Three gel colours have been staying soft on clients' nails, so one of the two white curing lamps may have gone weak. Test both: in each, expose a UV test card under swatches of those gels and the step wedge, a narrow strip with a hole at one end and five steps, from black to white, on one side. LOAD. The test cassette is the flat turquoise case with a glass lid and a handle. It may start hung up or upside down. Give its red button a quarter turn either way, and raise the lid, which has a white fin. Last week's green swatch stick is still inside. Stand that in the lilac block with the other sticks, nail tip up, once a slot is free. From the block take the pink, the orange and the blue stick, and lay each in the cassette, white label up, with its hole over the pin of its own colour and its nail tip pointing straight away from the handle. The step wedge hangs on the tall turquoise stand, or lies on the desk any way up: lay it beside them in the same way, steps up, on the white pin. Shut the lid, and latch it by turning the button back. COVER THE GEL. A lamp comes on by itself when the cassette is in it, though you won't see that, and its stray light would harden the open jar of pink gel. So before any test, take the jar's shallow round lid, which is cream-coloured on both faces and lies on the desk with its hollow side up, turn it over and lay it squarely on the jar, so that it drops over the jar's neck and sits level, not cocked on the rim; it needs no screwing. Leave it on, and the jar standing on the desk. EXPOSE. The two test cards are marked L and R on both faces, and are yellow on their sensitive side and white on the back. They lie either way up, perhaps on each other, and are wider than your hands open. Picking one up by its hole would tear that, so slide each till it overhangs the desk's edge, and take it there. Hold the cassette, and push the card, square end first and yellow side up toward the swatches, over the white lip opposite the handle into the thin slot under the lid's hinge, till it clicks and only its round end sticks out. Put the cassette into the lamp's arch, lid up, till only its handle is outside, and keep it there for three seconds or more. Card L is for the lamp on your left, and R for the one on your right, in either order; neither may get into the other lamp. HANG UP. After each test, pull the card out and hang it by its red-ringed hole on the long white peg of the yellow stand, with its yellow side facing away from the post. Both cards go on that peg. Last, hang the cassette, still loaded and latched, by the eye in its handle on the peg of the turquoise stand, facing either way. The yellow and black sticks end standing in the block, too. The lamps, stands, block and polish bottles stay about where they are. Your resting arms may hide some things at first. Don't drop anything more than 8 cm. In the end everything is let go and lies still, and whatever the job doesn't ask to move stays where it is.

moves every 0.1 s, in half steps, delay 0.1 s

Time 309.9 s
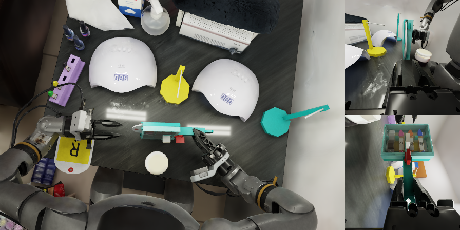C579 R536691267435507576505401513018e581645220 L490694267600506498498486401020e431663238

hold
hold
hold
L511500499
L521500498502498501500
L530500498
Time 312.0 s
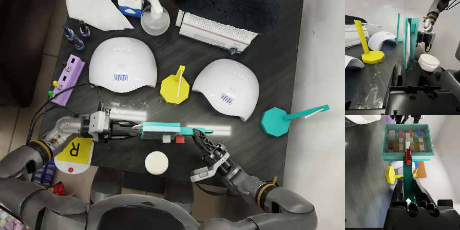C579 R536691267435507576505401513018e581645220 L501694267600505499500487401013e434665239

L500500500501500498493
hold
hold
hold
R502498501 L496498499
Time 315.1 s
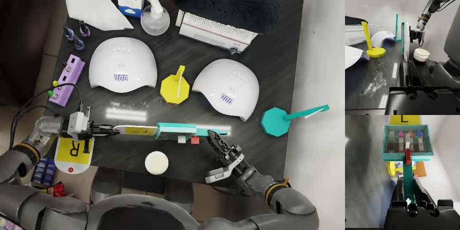C579 R546692266435506576506401513018e582644219 L488694266600505496497488401003e431663237

R505498504 L494498507
R505500504 L494498507
R505500504 L496498507
R505500504 L496498507
L498500506
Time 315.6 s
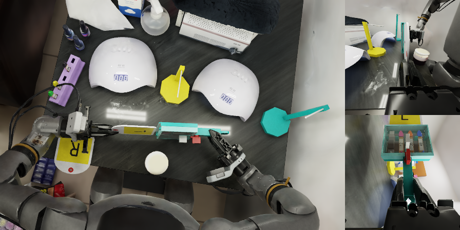C579 R547692267435506576505401512018e582644219 L487694266600505497497488401003e431663237

hold
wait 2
L492496512498498506498
L485492523499498512498
L486484536497500520498
L491480541495500524498
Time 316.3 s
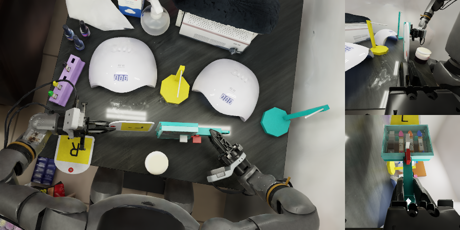C579 R547692267435506576505401512018e582644220 L485693269599510498500487401003e430660238

L501478542496504530498
L510478540496506536498
L522478531499512541498
L529482523498512543498
L541488509499516541498
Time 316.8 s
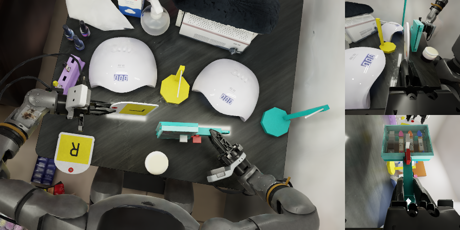C579 R547692267435506576505401512018e582644220 L487686280594533496501487401003e429650244

L545492502499518541498
L551494498501518542498
L553494496505518543498
L555496497507516541498
L556496501509514542498
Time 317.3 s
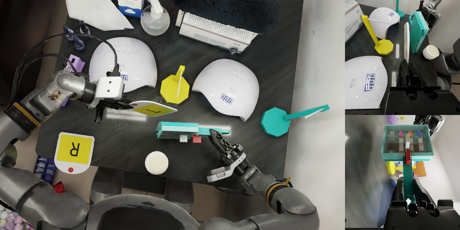C579 R547692267435506576505401512018e582644220 L498682281579559485491487401003e434644253

L554500507513510543498
L553500511515508544498
L550504514517504542498
L543506518516502538498
L528506520515498529498
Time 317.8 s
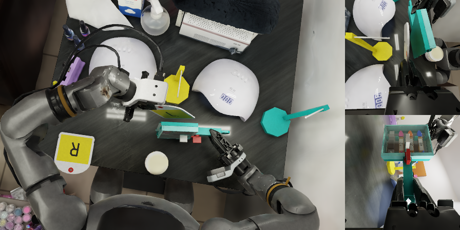C579 R547692267435506576505401512018e582644220 L512682280557581483483491402003e449641265

L521504522514496523498
L521500520515498519498
L522498519516500517498
L517496519515498514498
L512496518512498510498
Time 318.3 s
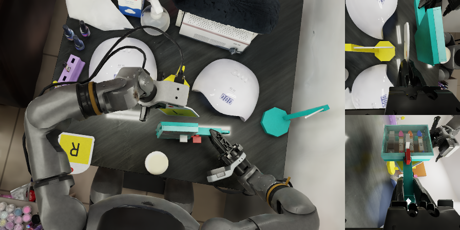C579 R547692267435506576505401512018e582644220 L517683281543589487484494402003e459638269

L514494518510498507498
L516494517512500508498
L520494516514500510498
L518494517514500510498
L512492516510500507498
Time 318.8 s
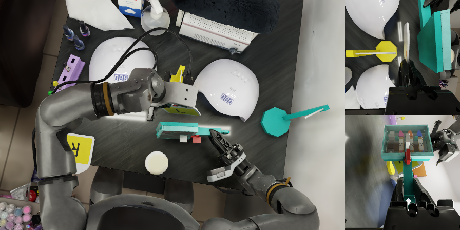C579 R547692267435506576505401512018e582644220 L520684282536593491484497401003e465637270

L506490516510498503498
L503490513508500500498
L506490510508500500498
L506490510507502498498
L506490510507500498498
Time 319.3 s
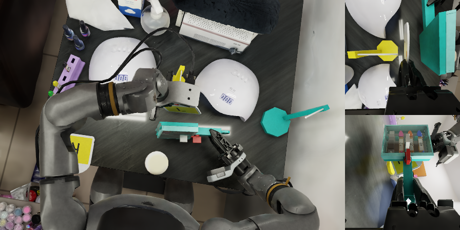C579 R547692267435506576505401512018e582644220 L521685283534594493485498401003e467636270

L506490508507502498498
L505492505
L503494503
hold
hold
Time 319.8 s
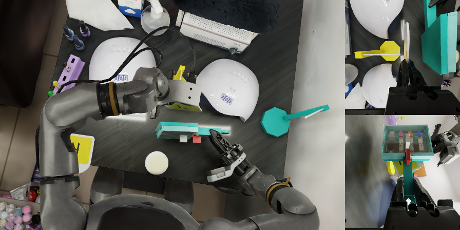C579 R547692267435506576505401512018e582644220 L521683285534594496485501401003e468636270

hold
hold
L499506504
L498510508500502500498
L498512508
L495512509
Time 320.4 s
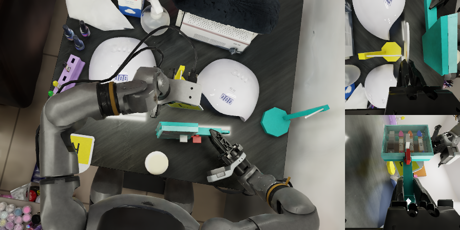C579 R547692267435506576505401512018e582644220 L522683285535594496484502401003e468636270

L495510509
L496508505
L498506501
L498506499
L496506501
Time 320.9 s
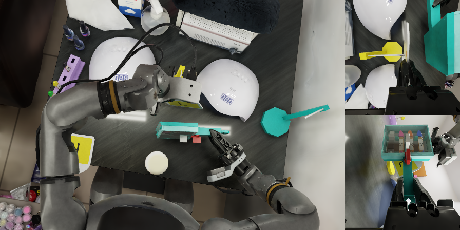C579 R547692267435506576505401512018e582644220 L522684287535594496484502401003e468636270

L496506501
L496504499
L498504501
L498502499
hold
